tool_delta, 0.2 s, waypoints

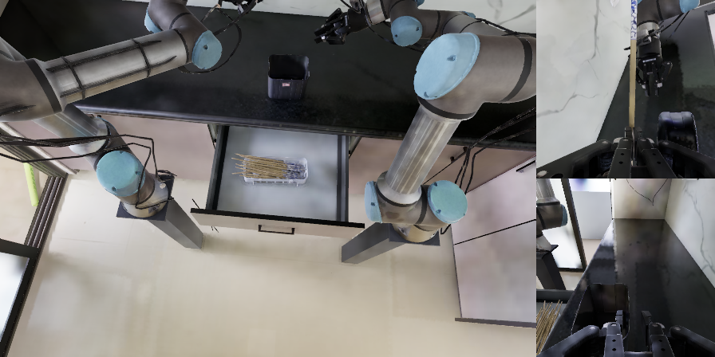R 186 840 846, -82 57 3, 3 0 100, 26. L -17 668 811, 62 65 44, 18 43 -88, 4. Camera 1054, 2 93 36, 100 -2 0

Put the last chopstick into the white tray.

R500500500500500500499 L498513510497498500496
